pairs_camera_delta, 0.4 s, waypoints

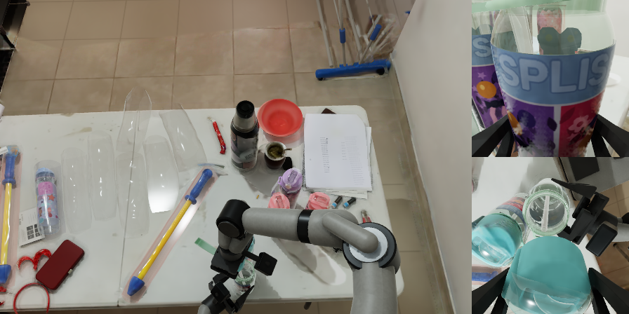R -9 264 1089, 1 48 88, -41 80 -44, 65. L 22 359 1241, 76 -54 37, 65 66 -37, 65. Camera 1354, -1 -48 -88

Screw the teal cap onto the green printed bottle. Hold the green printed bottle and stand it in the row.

R: position x=+23 y=+13 z=+13 rotation rx=-0.2 ry=+0.3 rz=+0.4 grip=-36 | L: position x=-2 y=-1 z=+1 rotation rx=-0.2 ry=+0.0 rz=+0.1 grip=-35
